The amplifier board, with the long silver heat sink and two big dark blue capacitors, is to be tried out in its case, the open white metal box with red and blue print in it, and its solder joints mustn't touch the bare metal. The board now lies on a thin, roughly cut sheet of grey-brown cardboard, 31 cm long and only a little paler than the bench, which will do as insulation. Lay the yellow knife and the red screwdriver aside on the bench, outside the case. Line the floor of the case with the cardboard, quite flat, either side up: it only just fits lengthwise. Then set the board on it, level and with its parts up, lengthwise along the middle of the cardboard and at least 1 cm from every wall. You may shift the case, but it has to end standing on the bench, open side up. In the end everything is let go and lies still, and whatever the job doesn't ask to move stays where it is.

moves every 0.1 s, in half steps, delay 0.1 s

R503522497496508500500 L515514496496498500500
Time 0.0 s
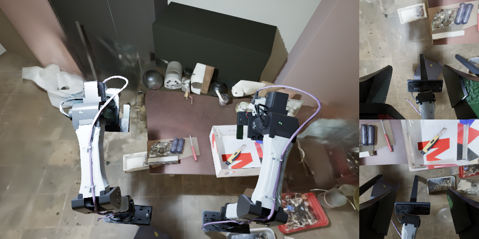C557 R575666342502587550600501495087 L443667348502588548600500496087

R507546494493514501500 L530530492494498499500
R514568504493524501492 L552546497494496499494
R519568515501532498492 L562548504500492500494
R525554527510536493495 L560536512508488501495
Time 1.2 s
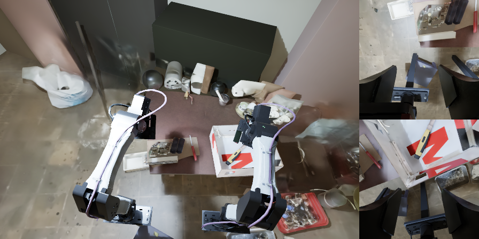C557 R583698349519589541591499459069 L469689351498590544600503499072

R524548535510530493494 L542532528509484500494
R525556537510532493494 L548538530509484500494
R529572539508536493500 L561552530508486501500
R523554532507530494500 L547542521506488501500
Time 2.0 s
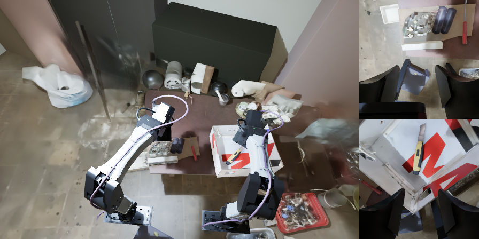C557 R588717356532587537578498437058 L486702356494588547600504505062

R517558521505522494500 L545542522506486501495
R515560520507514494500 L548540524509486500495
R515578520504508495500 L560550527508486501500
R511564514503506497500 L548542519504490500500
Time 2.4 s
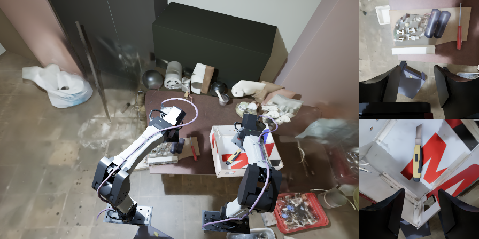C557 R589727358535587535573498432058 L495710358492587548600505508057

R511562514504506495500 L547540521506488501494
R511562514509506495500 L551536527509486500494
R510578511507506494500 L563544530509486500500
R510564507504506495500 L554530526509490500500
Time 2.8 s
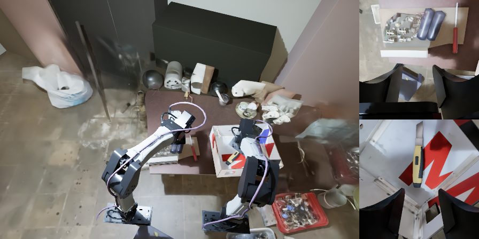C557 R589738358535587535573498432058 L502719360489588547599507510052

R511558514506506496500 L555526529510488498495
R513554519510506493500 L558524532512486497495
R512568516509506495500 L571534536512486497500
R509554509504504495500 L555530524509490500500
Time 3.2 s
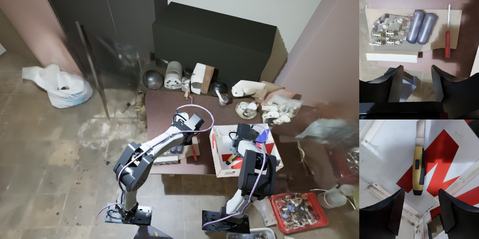C557 R590748359536586536573498432058 L511725363488587548599506513048

R511538509507506494500 L551534523507490499494
R511526516509504495500 L550536525509488500494
R511530514509506495500 L561548530509486500500
R509528504504506495500 L546538520508490501500
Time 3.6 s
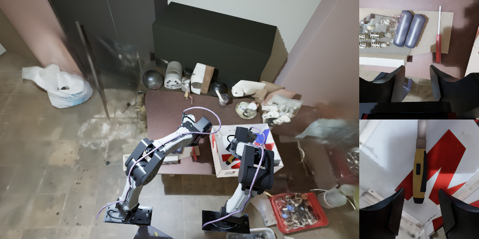C557 R590754361536585538573500432058 L519733365486586549598506516043

R507526503504504495500 L537548516506492501500
R509522509506504496500 L528552517506492501500
R510524511507506494500 L532568521506492501500
R508522506504506495500 L528556515506494501500
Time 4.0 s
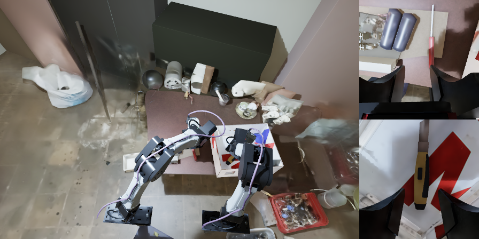C557 R590757362537584540573501432058 L524742366485586549598507518043

R508514501502504496500 L521560512507494499500
R507508499502504496500 L518558514510494498500
R508506497 L511570516510494498500
R506508496 L499564506504496502500
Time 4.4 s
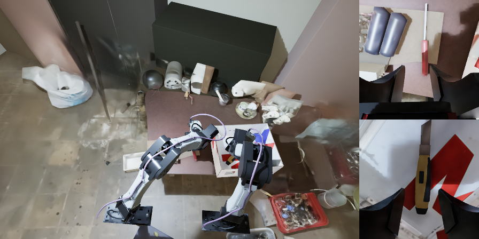C557 R591758363537583542573502431058 L528750368486585551598504519043

R505508494 L497562501
R505508494 L502550505504496500500
R505506494 L502542505
R503504497 L497544501
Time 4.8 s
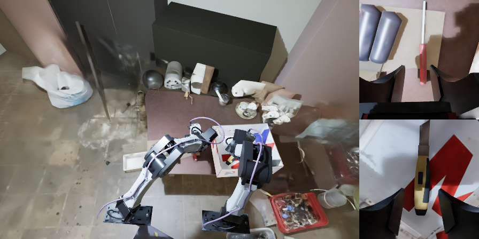C557 R591759363538583541572501431058 L528757369487584552598503520043

L494544499
L495542498
L491536496
L493532497
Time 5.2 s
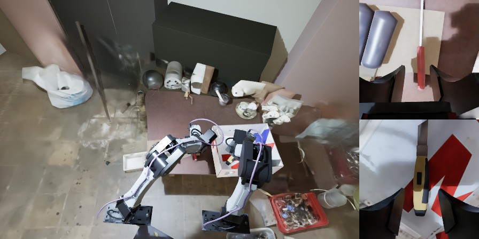C557 R591759363539583541572500430058 L529761369488584553598502520043

L494530499503498503500
L496534500
L496534500504496502500
L496534500
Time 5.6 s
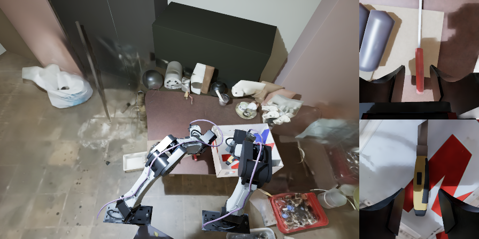C557 R591759363539583541572500430058 L530763370489584554598501520043

L493528497
L493522497
L491518496
L489518495
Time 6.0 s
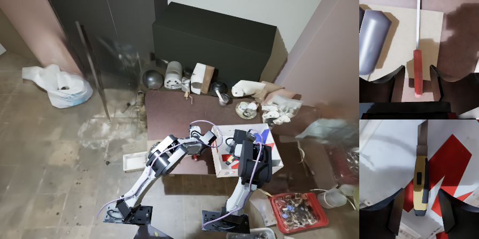C557 R591759363539583540572500430058 L530764370489583554598500520043

L489518495
L489518495500498504500
L490516493
L494512495
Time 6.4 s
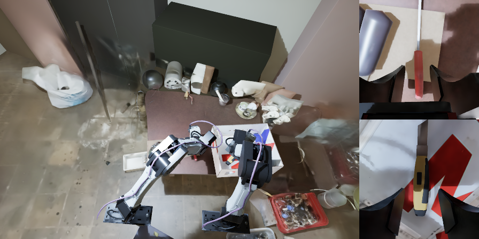C557 R591759363539583540572500430058 L529766370488583554598501520043

L499504497
hold
hold
hold
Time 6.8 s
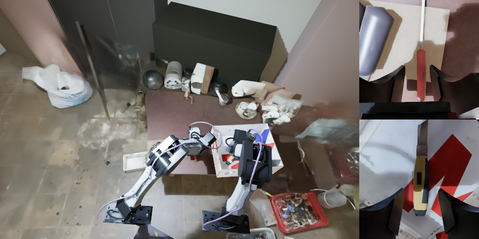C557 R591759363539583540572500430058 L529767369487583554598502521043

hold
R500504500
R500510500
R502514501
R501516503
R501516503
R500514504
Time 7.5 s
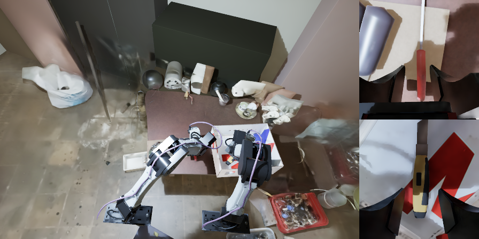C557 R591762363539583540572500430058 L529767369487583554598502521043

R502514505
R502516505
R502514505
R503512503 L500502500
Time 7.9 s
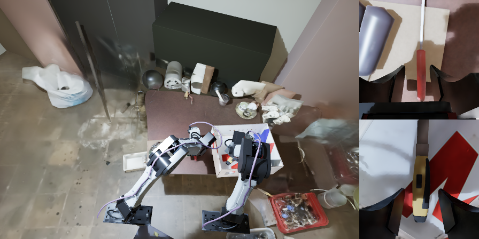C557 R591764363539583540572500430058 L529767369487583554598502521043

R503510503 L500506500
R503510503 L500508500
R502512501 L498512499
R502512501 L496516498
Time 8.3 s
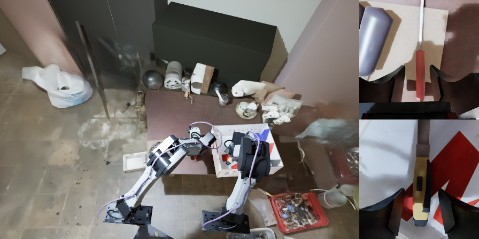C557 R592766363539583540572500430058 L529767370488583555598501521043

R502512501 L496520498
R502512501 L495522496
R500500500 L500500500500500500500
R500500500500500500500
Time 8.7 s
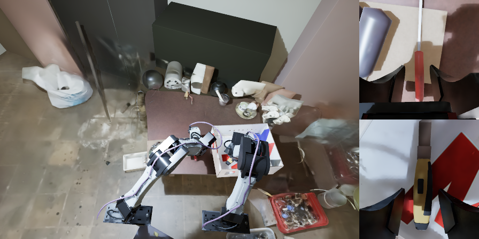C557 R592767364539582541572501430058 L530767370488583555598500521043

R499498497
R499498497
R497496497
R497494497
R497492497
R498490495
R498488495
R498486495
R498484495
R497482492
R497484492
R497484492500500500460 L500502500500500500460
R499484493500500500460 L500502500500500500460
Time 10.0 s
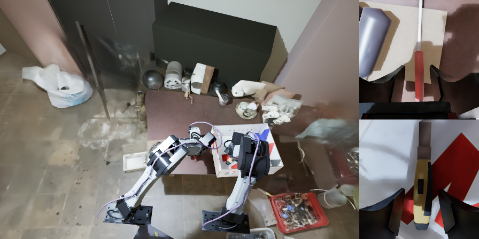C557 R592766364540582541571501430043 L530767370488582555598500521024

R496482494499500502460 L498502499498500504476
R496484494499500502470 L501504498496498505486
R496484494499500502470 L500502500496498505486
R496484494499500502470 L500502500498498504486
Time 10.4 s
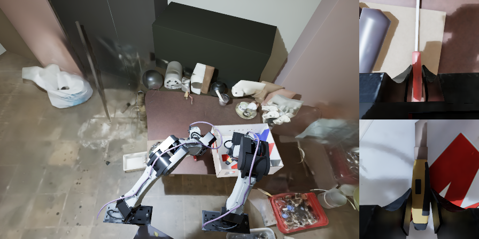C557 R592766364540582541571501430030 L530767370488583555598501521014

R496466494 L499482497
R496446494 L501460498
R499422502502496501490 L499438506
R501404513505492498490 L499416513
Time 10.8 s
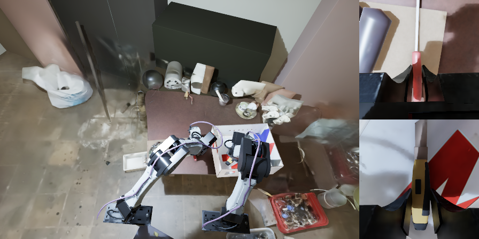C557 R591762362539583540571500430030 L529767370486583553598503521014

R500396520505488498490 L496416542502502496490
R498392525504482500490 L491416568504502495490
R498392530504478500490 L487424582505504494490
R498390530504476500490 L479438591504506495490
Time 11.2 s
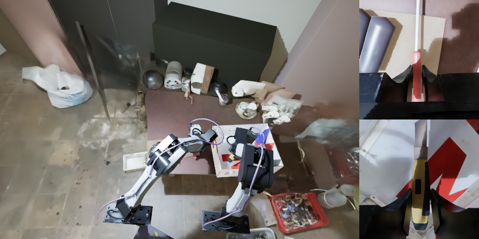C557 R591750364538582543574501433030 L528761376485583554597503523014

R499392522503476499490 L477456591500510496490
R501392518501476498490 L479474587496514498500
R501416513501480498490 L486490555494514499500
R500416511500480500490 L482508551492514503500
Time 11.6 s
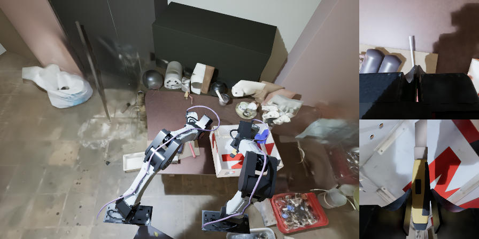C557 R591737366534582546579501439030 L525755391487581557597500523000

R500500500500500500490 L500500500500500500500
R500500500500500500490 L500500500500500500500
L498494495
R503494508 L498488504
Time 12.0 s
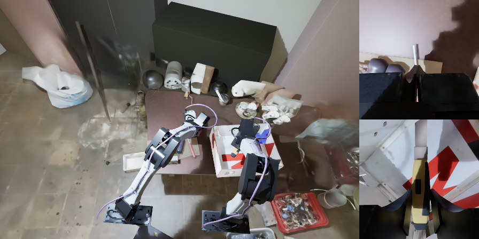C557 R590737365533583545580501440030 L523757392485582555597502522000

R503494508 L498488504
R503494508 L498488504
R505476513505496498490 L504488482501498498514
R505456518505492498490 L508490458501494498512
R505434522505486498490 L515488432499492497525
R505408528507480499490 L528474423502492495515
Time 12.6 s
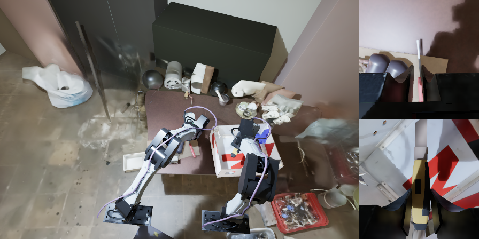C557 R590736365532584544581500441030 L522763385482584552597506524017

R507396534510478498490 L532458429505490494525
R505400528510478498490 L524454441505488494516
R503420519508480497490 L513460460505488494510
R500444509505484498490 L500480476503490497500
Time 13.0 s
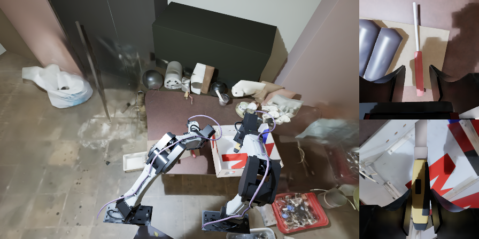C557 R591726369530582549585501447030 L527762374482584552597505526041

R500458504504488500490 L495490487503492497500
R500460509507492499490 L496492494503494497500
R503458512509492500490 L497496501503496497500
R502456514510492498490 L500498504505498498500
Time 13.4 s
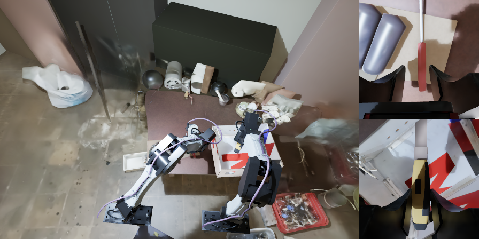C557 R591726367528584547586500449030 L526764371480584550596506528041

R502456514510494498490 L504500506506498496500
R504460515510494498490 L502500505505498498500
R503472512507496499490 L504504506504498495500
R500488504 L507508510506498496500
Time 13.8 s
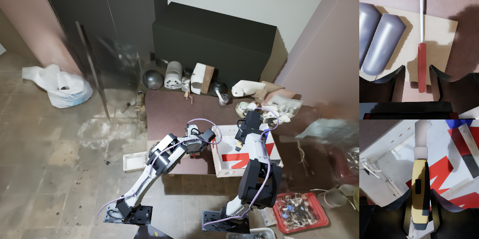C557 R591721369528581552587502451030 L526764372481584551596504529041

R498502499 L507514510507500494500
R498504499 L506514507504500495500
L501514503
L501510503
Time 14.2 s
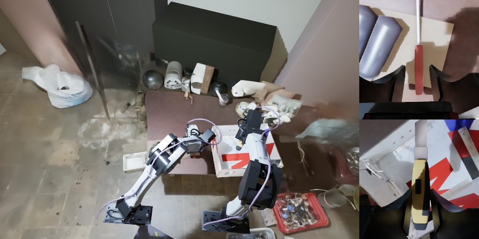C557 R591721369527581552587502451030 L527765373483583553596501529041

L499510502
L498510499
L498510499
L496510498
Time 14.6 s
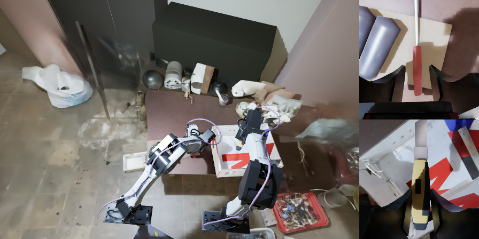C557 R591720369527581552587502451030 L527766373483583554596501529041

L498506499
hold
hold
R500504500
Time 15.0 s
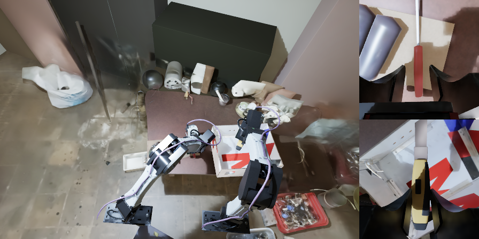C557 R591721369527581552587502451030 L527767373483583554596501529042

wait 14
L500502500
L500506500
L500508500
L500512500
L500512500
L502514501
L502516501500500500460
L500500500500500500460
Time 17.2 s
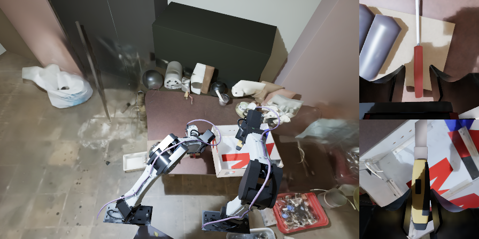C557 R591721369527581552587502451030 L528767373483582554596500529024

L500500500500500500477
L499500497499500502486
L499500497499500502486
L498480499499500502485
L496462498
L497440503
L498420505
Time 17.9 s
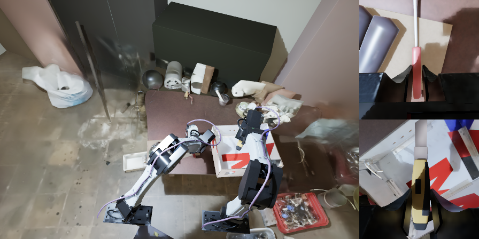C557 R591721369527581552587502451030 L528767373483582554596500529015

L492414533500504500490
L493408565503508497490
L491418594505510494490
L482432604504512495490
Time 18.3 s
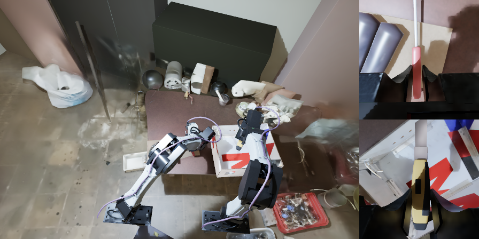C557 R591721369527581552587502451030 L526761379482583554596502528015

L482452589502512496490
L485476579497516501490
L485498572492518503490
L484508565489518504490
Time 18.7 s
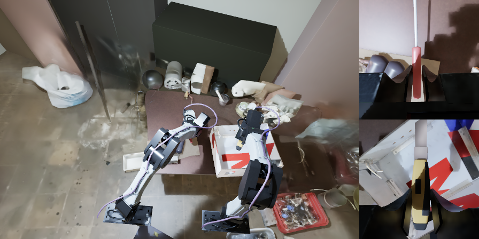C557 R591721369527581552587502451030 L523756394485581557597500525015

L478506569492518503490
L475498574493518501490
L482494571496518500490
L484504565496516500490
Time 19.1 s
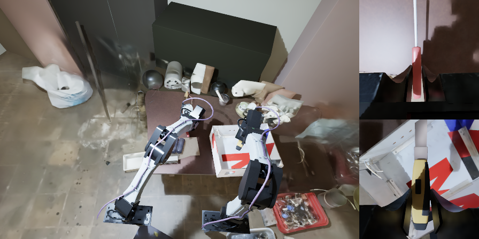C557 R591721369527581552587502451030 L519758406487582556598501521015

L485518557493516501490
L493536534493514501490
L497550516493512501490
L498546499493510501490
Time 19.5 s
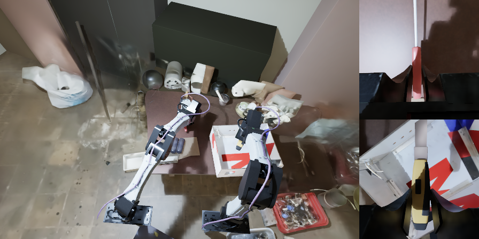C557 R591721369527581552587502451030 L516763413488583555599503517015

L505534502496508498490
L509522509500506496490
L511514514503504493490
L511510514503504493490
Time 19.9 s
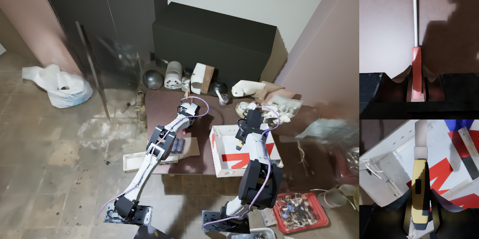C557 R591721369527581552587502451030 L515768412487584553599505515015

L510510511502504495490
L507510508502504495517
L507512508502504495517
L507490508502504496516
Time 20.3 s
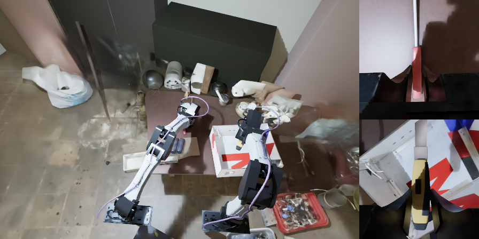C557 R591721369527581552587502451030 L516768413488583554599504516030

L506468505500504496500
R483500514500496500490 L504442500500508496500
R468500527500490500490 L502416495501514494500
R448498547501484498490 L498396484502524495500
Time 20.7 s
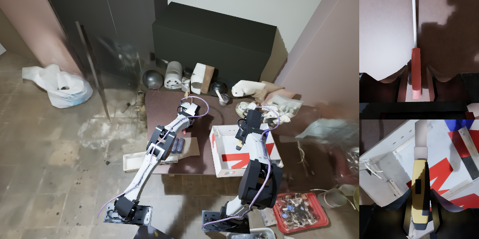C557 R591722369527582551588501452030 L516768412488584553599505514032

R433488566504478500490 L498376479506530492500
R430476578508476497490 L502364490513534486500
R432470579510478498490 L507368499519536482500
R431472576507478499490 L507380499519538482500
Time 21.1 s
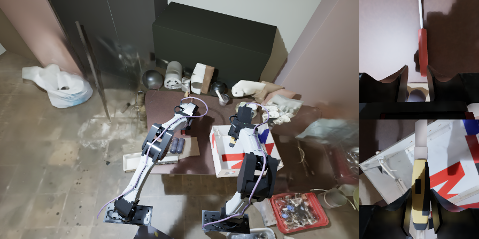C557 R580724378521582553593501462030 L512757404495586551600505501032

R429476576507476499490 L506392492519538482500
R449478556504482500490 L513410501518530484500
R448482549503480499490 L513418501518532484500
R441482553501478498490 L513422501519536482500
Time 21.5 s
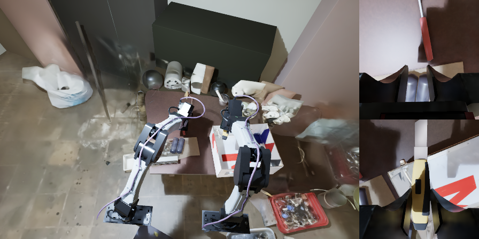C557 R572723387515581557596502471030 L510751400504585553599503488032

R428482562502474496490 L507424490519540482500
R441484544499478497490 L510424502519532482500
R441488539498478499490 L513422506522534481505
R440488541496478498490 L515424500523538482505
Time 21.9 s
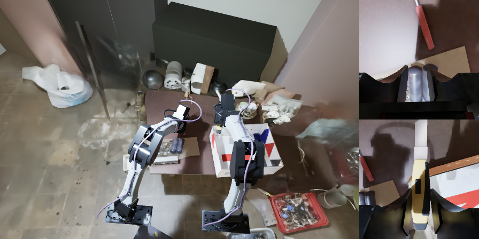C557 R562722396509580560598503481030 L508749395513585552597500475033

R432486553497476497490 L509432484522542481500
R420488556497472497490 L505430478522548481500
R417490553496470498490 L506428476525552478500
R433492538496474498490 L511430485524546480500
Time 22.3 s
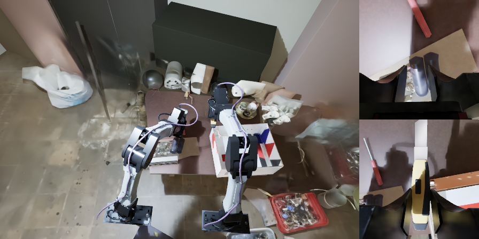C557 R553721407504579562600502491030 L505748387525584548591497458036

R435492537495476498490 L512430479525550478506
R433492538495474498490 L510432472526556476506
R426496548497472497490 L504434456526562476506
R422506542495468498490 L501432454526566476500
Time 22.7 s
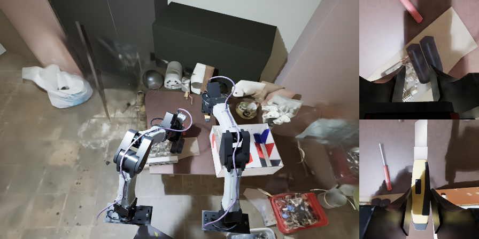C557 R544721416497578563600502502030 L501747378539581543580493440042

R437538524491474496490 L507432459528564477500
R454564510488480497490 L511434461528562477500
R469570497488488497490 L515440467525554478500
R477574497493492497490 L512444468523552478505
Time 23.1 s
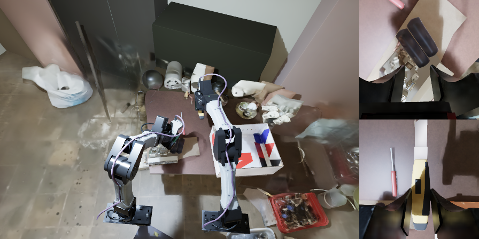C557 R537730420493580559599501511030 L498745370553577535562492422043

R481574498496492498490 L508446467522552479505
R480576500498492499490 L505448460520550480500
R482588501498494499490 L502452452519550482500
R482594501498494499490 L501456444514552482500
